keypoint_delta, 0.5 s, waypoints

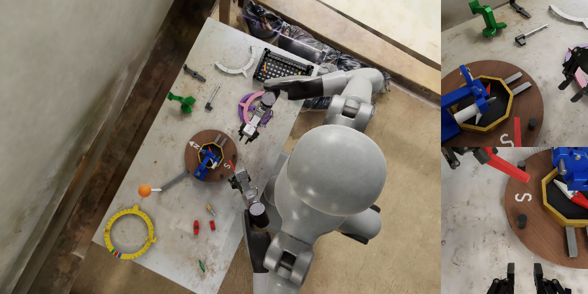R 106 1349 215, -38 71 -59, -84 0 54, 23. L 67 1317 58, -30 71 64, 90 -1 43, 8. Camera 1434, 0 99 13, 100 0 0

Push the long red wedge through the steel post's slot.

R499500499504500498497500503 L457540486423500452449499444
